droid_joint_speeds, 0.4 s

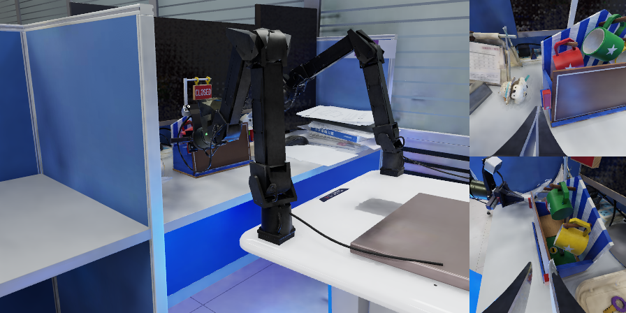R joints 5 104 75 -21 -58 -41, 420 -122 167, 25 87 -43, 94 -33 -11, 21. L joints -19 93 34 42 -2 2, 416 168 115, 90 -27 -33, -30 -96 -1, 0. Camera -442 910 365, 65 -71 -25, -74 -68 0

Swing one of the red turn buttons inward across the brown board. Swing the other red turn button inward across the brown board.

[0.18, -0.41, -0.80, 1.04, 0.71, 0.79, 0.75, 0.00, 0.00, 0.00, 0.00, 0.00, 0.00, 1.00]
